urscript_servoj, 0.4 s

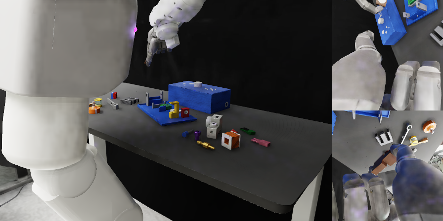R joints 105 -20 -30 97 -85 -1 -18, 419 95 197, 1 22 -98, -82 -56 -13, 51, tips -47 -70 198, -45 -132 198, -19 -80 96, 0 -82 92, 20 -87 81. L joints 147 -40 -97 101 22 12 0, 428 279 224, 5 -87 -49, 30 48 -82, 96, tips -57 49 199, -60 161 196, -17 78 100, 1 80 93, 21 82 84. Camera -416 -699 347, 73 62 -30, 65 -76 0
servoj([1.8338, -0.3547, -0.5280, 1.6903, -1.4850, -0.0160, -0.3157]) # right
rq_move(118) # right
set_thumb([-0.047, -0.070, 0.198]) # right
set_index([-0.045, -0.132, 0.198]) # right
set_middle([-0.019, -0.080, 0.096]) # right
set_ring([0.000, -0.082, 0.092]) # right
set_little([0.020, -0.087, 0.081]) # right
servoj([2.5678, -0.7056, -1.6997, 1.7607, 0.3794, 0.2019, -0.0054]) # left
rq_move(0) # left
set_thumb([-0.057, 0.049, 0.199]) # left
set_index([-0.060, 0.161, 0.196]) # left
set_middle([-0.017, 0.078, 0.100]) # left
set_ring([0.001, 0.080, 0.093]) # left
set_little([0.021, 0.082, 0.084]) # left

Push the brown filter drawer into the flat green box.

rq_move(240) # right
servoj([2.5177, -0.7427, -1.4597, 1.9413, 0.7427, -0.0541, -0.2326]) # left
